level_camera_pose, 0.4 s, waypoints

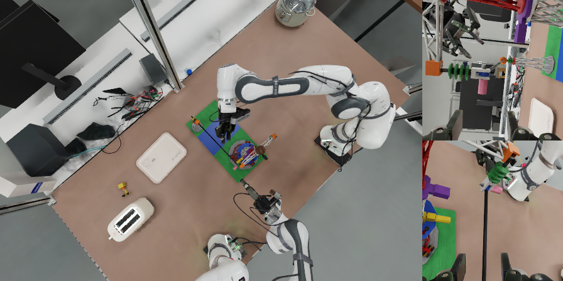R 69 858 123, 1 63 -77, -68 -56 -47, 39. L 156 888 -89, -65 9 75, 15 99 1, 48. Camera 1181, 0 99 14, 100 0 0
R517715281501563423432444453039 L539722228435509575515599501048

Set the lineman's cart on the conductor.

R519702302488569429432442456039 L519722218421542546557577528067
